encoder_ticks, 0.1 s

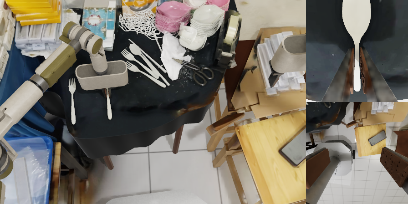R joints 29 39 -101 -67 -108 -126, 430 -378 319, 1 1 -100, -2 -100 -1, 84. L joints 7 91 -40 95 -84 140, 596 102 19, 0 0 -100, 0 -100 0, 7. Camera 59 17 1119, 40 -5 -91, -13 -99 0
2380,2490,902,1287,820,618,84,2128,3080,1598,3124,1088,3635,7

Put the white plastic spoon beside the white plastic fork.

2380,2490,902,1287,820,618,84,2128,3080,1599,3124,1088,3636,0
